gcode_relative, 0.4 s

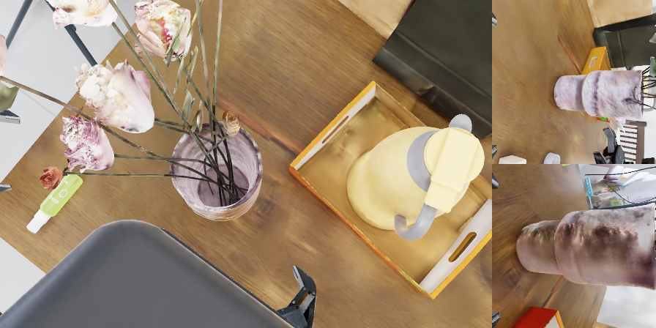R 149 -28 106, 49 78 -39, 84 -54 0, 107. L 77 400 121, 52 -77 -37, -83 -56 0, 107. Camera 162 6 902, 15 11 -98, 59 -81 0

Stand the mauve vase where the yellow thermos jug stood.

M2
